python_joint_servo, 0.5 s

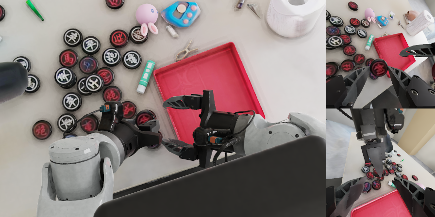R joints -118 -65 64 -86 -24 -24 15, 199 -24 126, 45 76 -47, 89 -34 30, 67. L joints 119 -84 -76 -98 -2 43 -20, 217 22 107, 28 -49 -82, -36 -85 39, 42. Camera 86 22 1075, 15 -5 -99, -30 -95 0
right.servo_j([-2.058, -1.137, 1.117, -1.497, -0.427, -0.414, 0.267])
right.gripper.move(0.067)
left.servo_j([2.077, -1.470, -1.323, -1.708, -0.034, 0.745, -0.351])
left.gripper.move(0.042)

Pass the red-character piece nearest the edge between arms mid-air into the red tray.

right.servo_j([-2.017, -1.180, 1.096, -1.453, -0.450, -0.402, 0.267])
right.gripper.move(0.062)
left.servo_j([2.075, -1.472, -1.326, -1.708, -0.038, 0.743, -0.352])
left.gripper.move(0.032)
